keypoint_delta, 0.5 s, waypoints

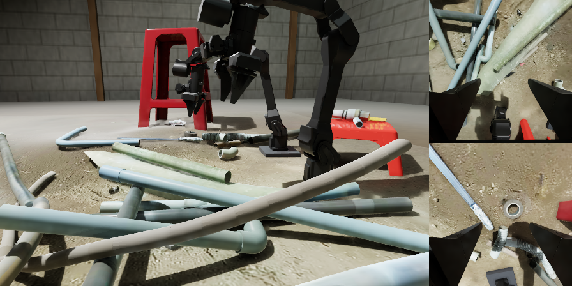R -93 122 1140, -14 99 3, 20 0 98, 84. L 33 30 625, -21 98 -4, -22 0 98, 85. Camera 284, 0 22 98, 100 0 0

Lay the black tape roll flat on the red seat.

R491506526492499499508499504 L500500500499500504501500495
